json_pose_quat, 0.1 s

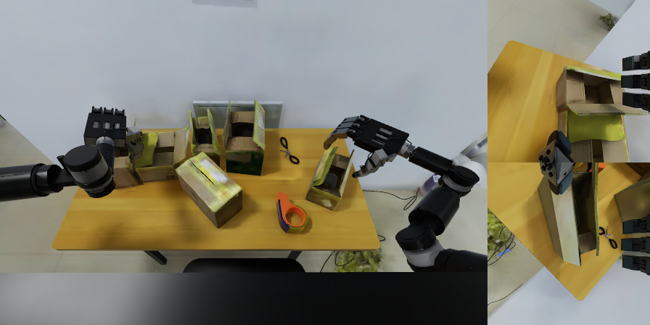R 528 -380 187, -1 -4 -100, -98 -19 2, 114, tips -111 -40 144, -162 -174 131, -136 -195 131, -109 -214 123. L 550 417 228, -20 22 -96, 57 82 7, 114, tips -109 43 144, -160 173 129, -134 194 129, -107 213 121. Base. Head 0 54. Camera 42 2 860, 58 0 -81, 0 -100 0
{"right": {"position": [0.528, -0.380, 0.187], "rotation": [0.019, 0.771, -0.637, 0.006], "gripper": 0.114, "thumb": [-0.111, -0.040, 0.144], "index": [-0.162, -0.174, 0.131], "middle": [-0.136, -0.195, 0.131], "ring": [-0.109, -0.214, 0.123]}, "left": {"position": [0.550, 0.417, 0.228], "rotation": [0.127, -0.294, -0.944, -0.075], "gripper": 0.114, "thumb": [-0.109, 0.043, 0.144], "index": [-0.160, 0.173, 0.129], "middle": [-0.134, 0.194, 0.129], "ring": [-0.107, 0.213, 0.121]}, "base": [0.000, 0.000, 0.000], "head": [0.000, 0.948]}

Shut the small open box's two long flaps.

{"right": {"position": [0.527, -0.378, 0.187], "rotation": [0.016, 0.772, -0.635, 0.005], "thumb": [-0.112, -0.040, 0.144]}, "left": {"position": [0.550, 0.417, 0.227], "thumb": [-0.109, 0.044, 0.143], "index": [-0.159, 0.172, 0.129], "ring": [-0.107, 0.212, 0.122]}, "head": [0.000, 0.946]}
